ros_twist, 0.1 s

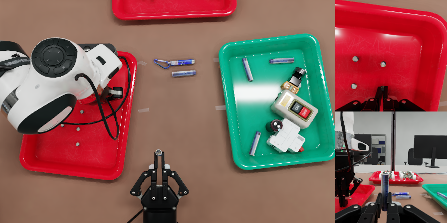R 308 15 109, 100 -1 -1, -1 -100 0, 12. L 462 165 17, 0 0 -100, -1 -100 0, 8. Camera 307 -18 865, 14 2 -99, -2 -100 -2

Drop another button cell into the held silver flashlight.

right_twist: {linear: {x: 0.000, y: 0.000, z: 0.000}, angular: {x: 0.00, y: 0.00, z: 0.00}}
right_gripper: {position: 0.000}
left_twist: {linear: {x: -0.012, y: -0.008, z: 0.113}, angular: {x: -0.02, y: -0.01, z: 0.01}}
left_gripper: {position: 0.002}
